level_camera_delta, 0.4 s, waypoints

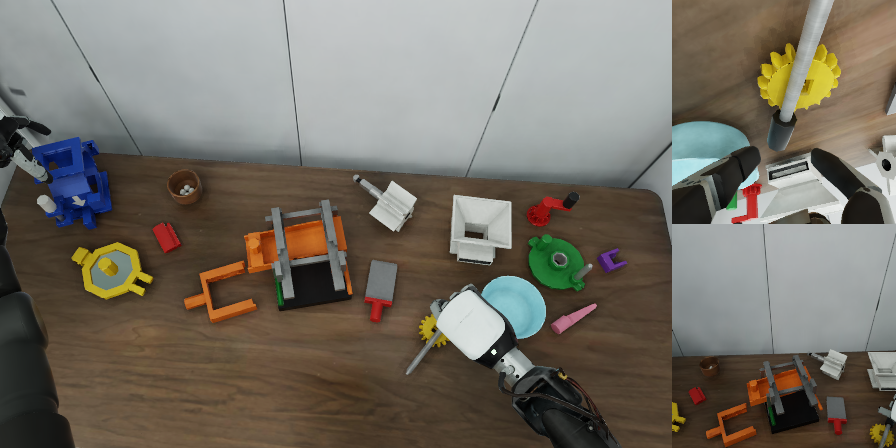R 214 943 283, 18 80 56, -86 -15 49, 38, tips -6 127 182, -7 183 178, -16 123 108, -30 128 112, -51 130 118. L -520 831 549, 58 81 12, -25 4 97, 91, tips 55 104 170, 52 218 160, 39 129 100, 54 131 101, 76 130 103. Camera 1005, 0 90 44, 100 0 0

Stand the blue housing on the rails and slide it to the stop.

R500500500500500500506t500500500i500500500 L488501500501495497506t500501500i500499500
